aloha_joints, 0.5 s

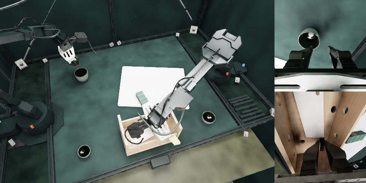R joints 25 37 -22 -9 86 19, -183 -18 40, 25 -5 -97, 96 17 24, 12. L joints 55 -10 36 -11 54 47, 234 250 96, 6 -23 -97, 97 23 1, 40. Camera -461 150 705, 56 -19 -81, -31 -95 1
[0.964, -0.168, 0.627, -0.194, 0.944, 0.816, 0.73, 0.434, 0.646, -0.376, -0.166, 1.499, 0.323, 0.22]

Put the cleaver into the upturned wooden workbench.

[0.964, -0.168, 0.627, -0.194, 0.944, 0.816, 0.71, 0.433, 0.645, -0.377, -0.168, 1.498, 0.323, 0.50]
